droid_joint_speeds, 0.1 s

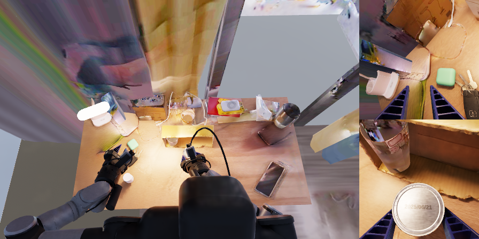R joints -14 -18 51 -113 14 66 -49, 360 6 74, 68 27 -68, 36 -93 -1, 56. L joints 8 89 -35 -131 -33 37 28, 373 320 177, 84 -16 -53, -50 -63 -60, 30. Camera 67 40 1239, 39 1 -92, -2 -100 -2

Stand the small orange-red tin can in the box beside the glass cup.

[-0.03, 0.07, 0.01, 0.10, 0.10, -0.03, 0.03, 0.85, 0.00, 0.00, 0.00, 0.00, 0.00, 0.00, 0.00, 0.71]
